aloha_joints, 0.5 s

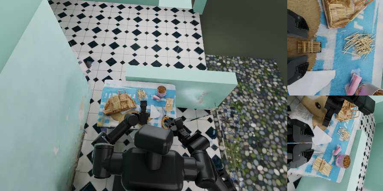R joints 19 -36 9 -146 -36 53 -11, 379 -118 146, 72 40 -56, 49 -87 0, 2. L joints -23 20 -41 -97 80 39 70, 471 76 17, 51 5 -86, 10 -99 0, 42. Camera -98 43 1347, 49 3 -87, 8 -100 1
[-0.396, 0.345, -0.721, -1.685, 1.399, 0.684, 1.225, 0.51, 0.334, -0.635, 0.156, -2.542, -0.635, 0.918, -0.198, 0.03]

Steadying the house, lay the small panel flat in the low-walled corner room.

[-0.394, 0.342, -0.733, -1.664, 1.378, 0.669, 1.199, 0.52, 0.334, -0.635, 0.156, -2.542, -0.635, 0.918, -0.198, 0.02]
